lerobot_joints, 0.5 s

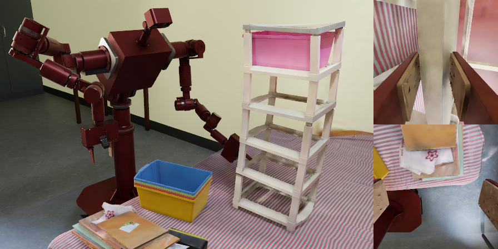R joints 58 50 -40 -100 101 61 52, 331 -408 397, -2 0 -100, 1 -100 0, 74. L joints 40 95 -66 -72 -122 -37 23, 515 319 210, 90 15 -41, 40 7 91, 22. Camera 1510 -999 1000, -70 63 -34, 67 75 0
{"right_j1.pos": 57.7, "right_j2.pos": 49.7, "right_j3.pos": -39.6, "right_j4.pos": -100.0, "right_j5.pos": 100.8, "right_j6.pos": 61.5, "right_j7.pos": 51.8, "right_grip.pos": 100, "left_j1.pos": 39.7, "left_j2.pos": 94.5, "left_j3.pos": -65.8, "left_j4.pos": -72.2, "left_j5.pos": -122.2, "left_j6.pos": -36.6, "left_j7.pos": 22.6, "left_grip.pos": 30}

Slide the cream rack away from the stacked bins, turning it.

{"right_j1.pos": 57.7, "right_j2.pos": 49.7, "right_j3.pos": -39.6, "right_j4.pos": -100.0, "right_j5.pos": 100.8, "right_j6.pos": 61.5, "right_j7.pos": 51.8, "right_grip.pos": 100, "left_j1.pos": 34.3, "left_j2.pos": 98.2, "left_j3.pos": -66.6, "left_j4.pos": -65.9, "left_j5.pos": -119.5, "left_j6.pos": -39.1, "left_j7.pos": 20.6, "left_grip.pos": 0}
